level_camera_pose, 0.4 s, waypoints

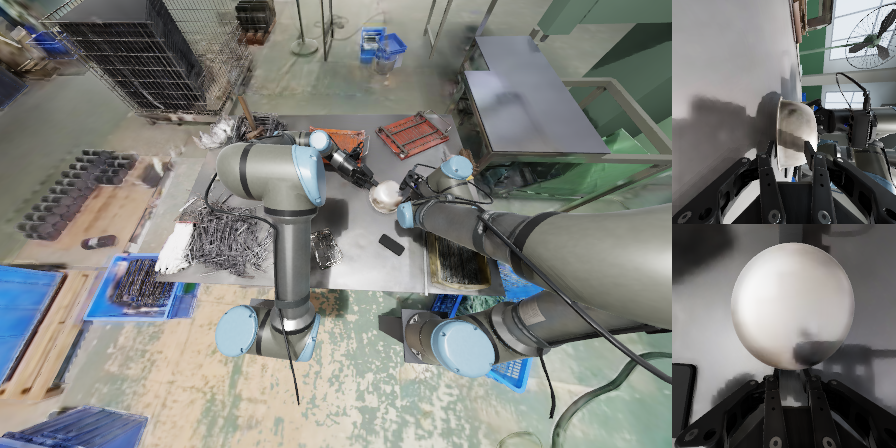R 263 739 412, -24 96 15, 55 1 84, 33. L 139 699 493, 79 32 -52, 26 -95 -18, 48. Camera 753, -4 91 41, 100 4 0
R566685353476596515555501584033 L535675373579532448526405482048

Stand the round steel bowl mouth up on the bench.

R566685353476596515555501584032 L535674373579529446524404484048
